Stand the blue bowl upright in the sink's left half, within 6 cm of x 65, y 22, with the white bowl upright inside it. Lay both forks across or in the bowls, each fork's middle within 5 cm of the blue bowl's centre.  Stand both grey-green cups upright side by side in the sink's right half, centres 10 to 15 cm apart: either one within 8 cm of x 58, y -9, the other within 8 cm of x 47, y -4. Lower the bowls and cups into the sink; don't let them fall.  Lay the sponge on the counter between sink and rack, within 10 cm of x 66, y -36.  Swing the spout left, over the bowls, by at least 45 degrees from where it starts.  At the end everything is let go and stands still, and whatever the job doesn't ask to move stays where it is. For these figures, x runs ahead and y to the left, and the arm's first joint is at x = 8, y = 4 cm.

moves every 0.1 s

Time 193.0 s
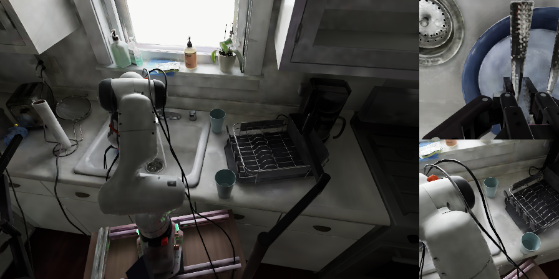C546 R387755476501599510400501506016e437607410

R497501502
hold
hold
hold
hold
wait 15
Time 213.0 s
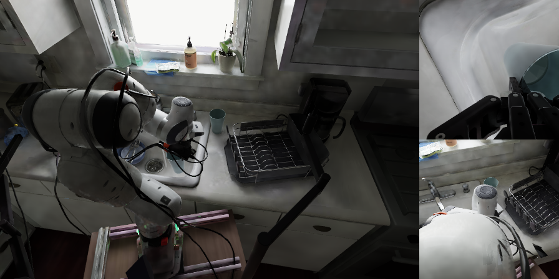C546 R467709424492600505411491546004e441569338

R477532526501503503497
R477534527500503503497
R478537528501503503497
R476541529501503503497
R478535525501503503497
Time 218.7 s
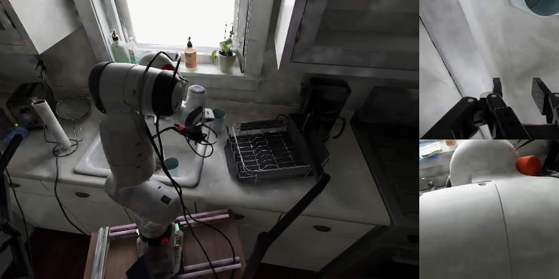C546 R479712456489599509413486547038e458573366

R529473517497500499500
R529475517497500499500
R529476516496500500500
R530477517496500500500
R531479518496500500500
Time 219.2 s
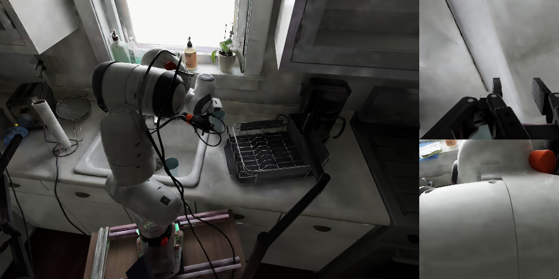C546 R488703463490599510413486548038e460573366

R531480518496500499500
R531480518496499499500
R531480518496499499500
R532480518496499500500
R532479518496499500500
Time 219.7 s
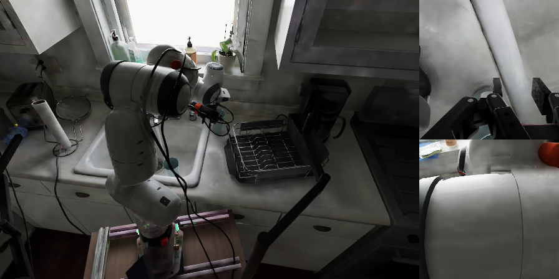C546 R497695471490599510413486548038e463574368

R533480519495499500500
R533480519495499499500
R533480519495499499500
R533480519496499499500
R533480518496500499500
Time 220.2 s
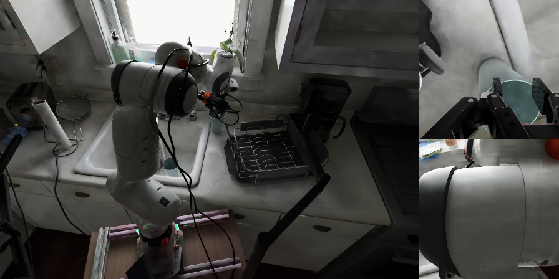C546 R506687479489599510413486547038e467577373

R534480518496500499500
R531482516495500499500
R529483514495499499500
R522490509495499499500
R516495503495499499500
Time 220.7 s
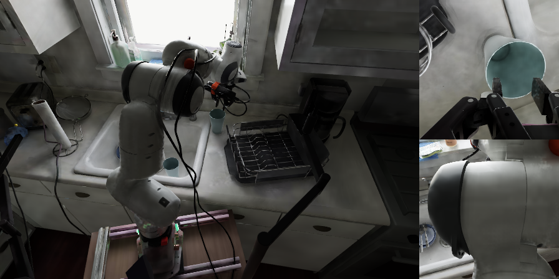C546 R514680486489599510413485547038e470580377

R511499498495500498500
R509501495495500498500
R507500494495500498500
R507499494496500498500
R506499495497501499500
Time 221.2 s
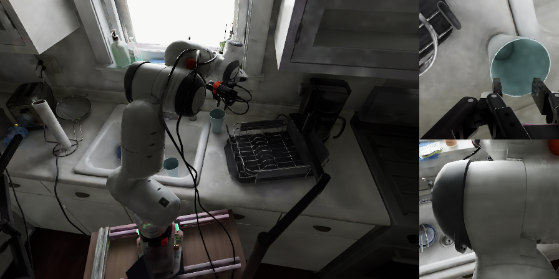C546 R516680486490599508412487546038e471581378

R504499497
R502500499
hold
hold
R498501501
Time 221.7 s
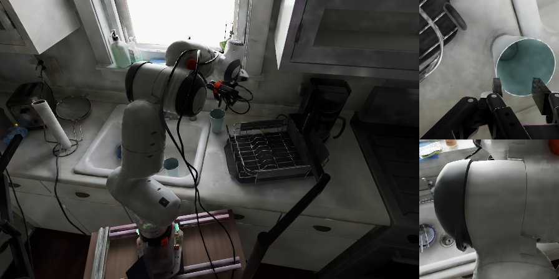C546 R517680485490599507413488548038e472581379

R498500500
R498500500
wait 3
R503509499
R507519498
R508529497
R509537498
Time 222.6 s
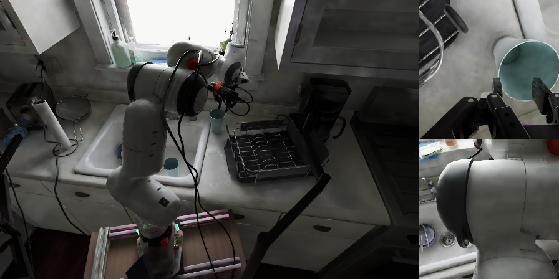C546 R518684485489599505414488549038e473582380

R508539499
R505538499
R504532499502498499500
R503526499502497499500
R503518499502497498500
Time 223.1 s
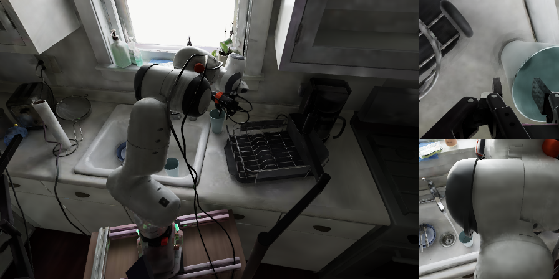C546 R519696485489599504414488550038e475585384

R503512499502497498500
R502507499502498498462
R501504499503498499462
R501503499503498499466
R501503499503498499476
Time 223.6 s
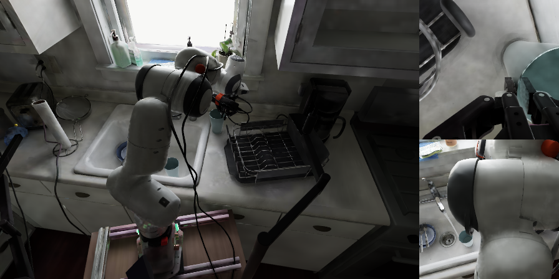C546 R519698485490599504414489549009e476586384

R501503499502498499487
R500502498
R500502498
R500502497
R499502497
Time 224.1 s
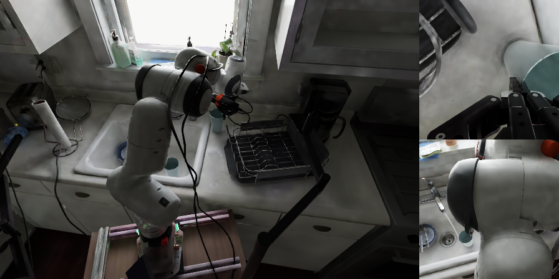C546 R519698485490599506413489548003e475586384

R499502497
R499502497
R499502497
R499494497
R499487498
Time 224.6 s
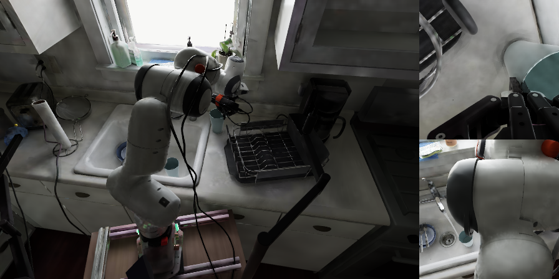C546 R519698485491599506413489548003e475585384

R499476498
R499465498
R499461497
R498462497
R498471497
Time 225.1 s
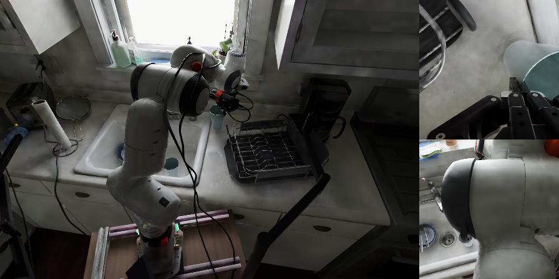C546 R519691485492599507412489547003e474583381

R499480498
R499487499
R500490499
R500491500
R500491500
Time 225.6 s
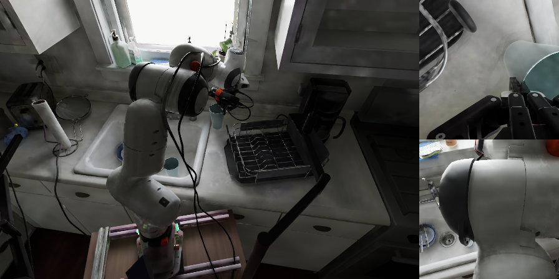C546 R519689484491599507412489547003e473582380

R500491501
R500492502
R500495502
hold
hold
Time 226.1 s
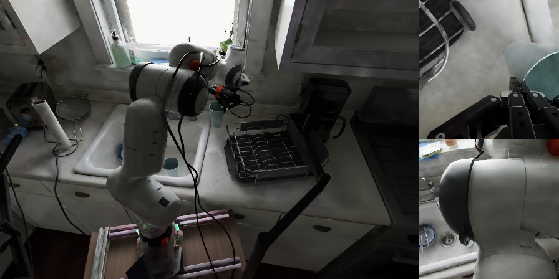C546 R519686484491599506412489547003e473582380

R500502500
R500502501
R500502501
R499502501
R499502501
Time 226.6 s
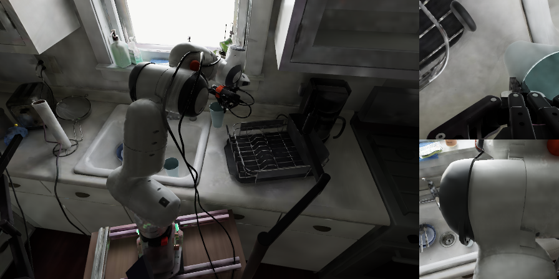C546 R519686484490599505413489548003e473582380

R499502501
R499502501
R499502501
hold
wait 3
R490500499501501500497
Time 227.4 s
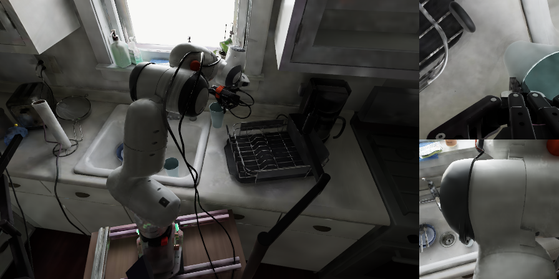C546 R519687484490599505413489548003e473582380

R480500496501503500497
R466501491501505499497
R457502486501506499497
R450502481501506498497
R460499481501505498497
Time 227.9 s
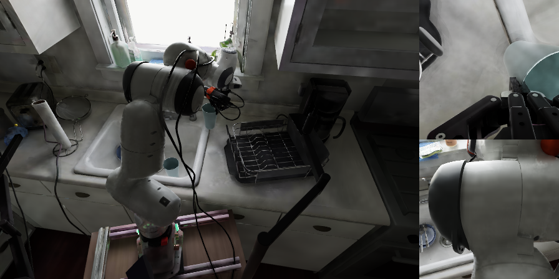C546 R507689484489599505416488553003e470580378

R461501478501506498497
R461504477502507498497
R457508475502507498497
R464506478502506498497
R463508477502506498497
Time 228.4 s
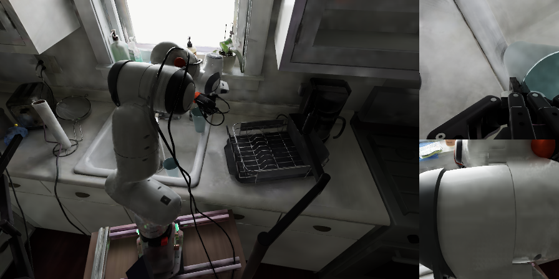C546 R493692479489599506420488559003e464576373

R463510477502506498497
R460514475502507498497
R468511478502505498497
R467512478502506498497
R467513477502506498497
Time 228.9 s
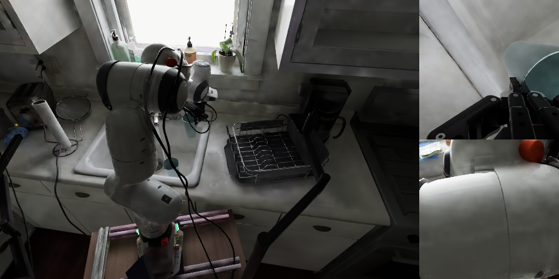C546 R481698473490599506424488564003e460574370

R463516476502507498497
R469512479502505498497
R471513480502505498497
R474513481502505498497
R475518482502506498497
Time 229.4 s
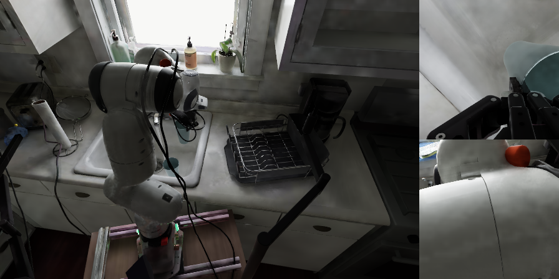C546 R470705468491599507429489569003e457574369

R475522482502506498497
R478527484502504498497
R482531487502503498497
R488539491
R492545494
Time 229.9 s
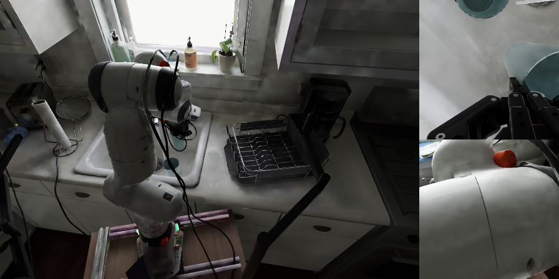C546 R463715464492599508432489573003e457575372

R495550497
R497540498
R499540499
R500537500
R501535502501498498497
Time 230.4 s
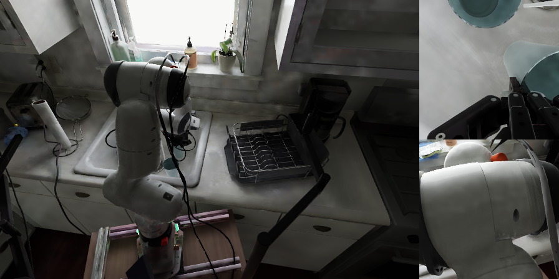C546 R462731462491599508433488573003e460580382

R502533502501498498497
R502528504501498498497
R503519505501498498497e497511517
R503515505501498498497e496509514
R502512505502497498497
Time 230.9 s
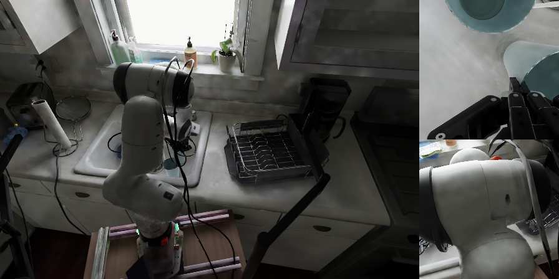C546 R461739462491599507434489574003e462585389

R502511505502497498497
R503511504502497498497
R503508504502497498497
R503508504502497498497
R503509504501497498497
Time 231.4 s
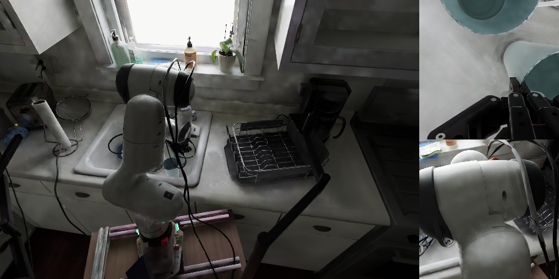C546 R461743462491599508434488574003e463587391

R503509503501497498497
R503507503501497498497
R503505503502497498497
R503503503502497498497
R503501503502497498497
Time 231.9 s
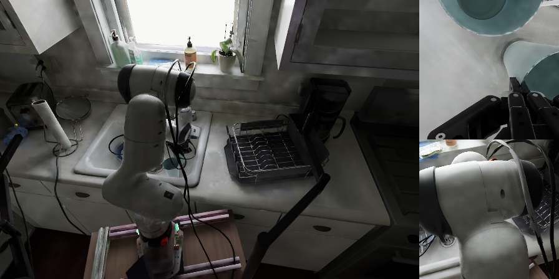C546 R461745462491599508434488574003e463588393

R503501503502497498497
R503500503501497498497
R502501502501497498497
hold
hold
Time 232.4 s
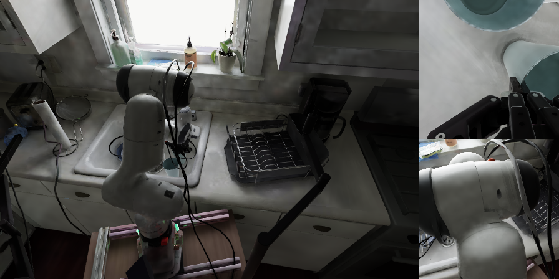C546 R462745463493599509432489572003e462588393

hold
hold
hold
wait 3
R500499500500500501521
R500499500500500501521
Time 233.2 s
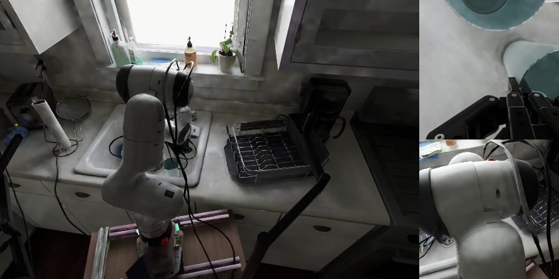C546 R462745463493599509432489572011e462589394

R500499500500500501518
R499500499500500501508
hold
hold
hold
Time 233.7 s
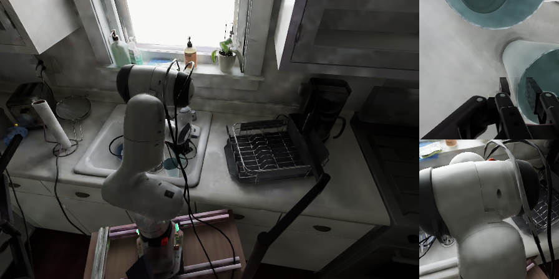C546 R462745463493599509432488572024e462589393

hold
hold
hold
hold
R500487499
R500473499
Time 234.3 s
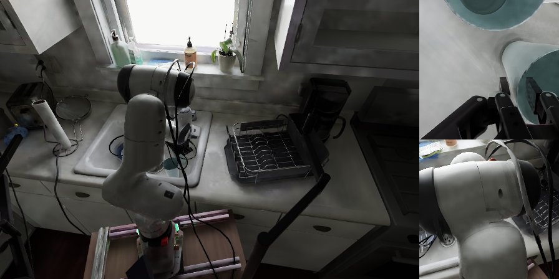C546 R462745463492599509432488572024e462588392

R497452502499497499476
R494434502498494498476
R488424504497487497480
R484421506497480495490
R480424508496475493500
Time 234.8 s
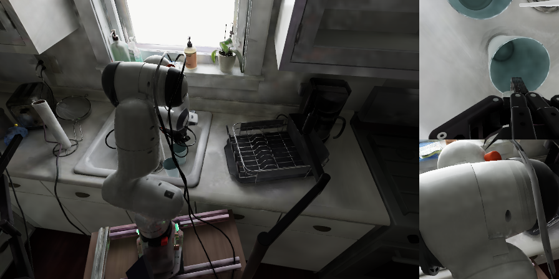C546 R458725467492599507423490563000e458580381

R479429510496473493500
R479433511496473492500
R481436512496473492500
R481446508496478493500
R481456505497483494500
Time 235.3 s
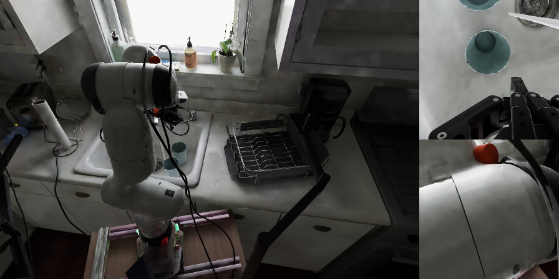C546 R449703472497600503407496536000e452574371

R478469500498489495500
R475478496498494496500
R468485493498497496500
R462488491498499496500
R457489490499501496500
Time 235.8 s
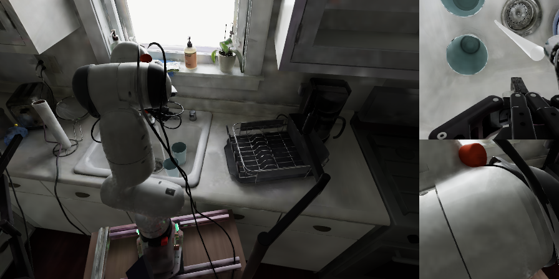C546 R437698471497600501404497527000e449573368

R468490491499502496500
R468490493499502496500
R468491495499502496500
R462492497499502496500
R469493498499502496500
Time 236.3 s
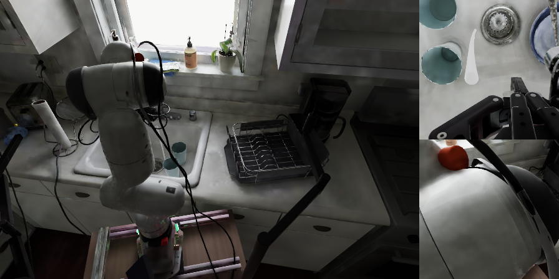C546 R422696470497600501404497527000e447573368

R466495502499502496500
R465497507499503496500
R460498512499503496500
R467499512499503497500
R468500516499502497500
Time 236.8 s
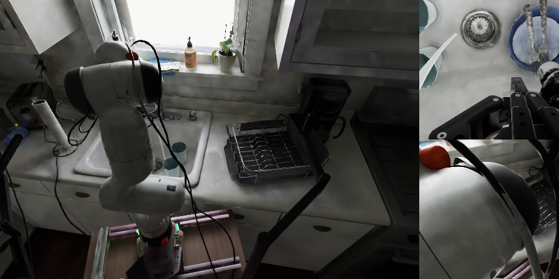C546 R407695471497600501404497527000e444574371

R471500518499502497500
R473500520499503496500
R475500519499503496500
R479500517499503496500
R484500514499503496500
